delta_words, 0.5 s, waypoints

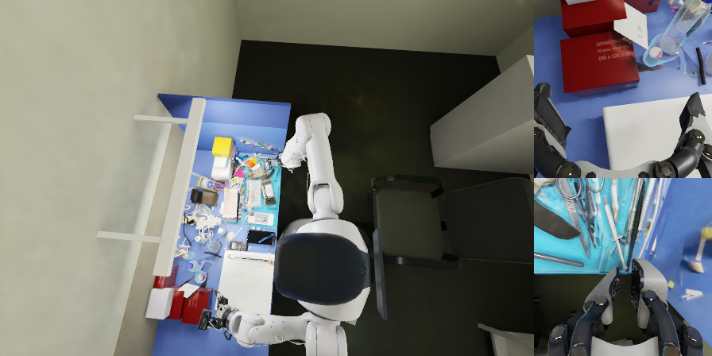R 65 1284 521, -26 91 32, -16 -37 92, 12. L -269 1139 -265, -78 59 18, 24 2 97, 121. Camera 1329, -1 95 30, 100 1 0

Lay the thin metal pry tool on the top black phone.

R left 1 down 9 away 11 tipaway 1 cw 8 tipleft 3 close 1
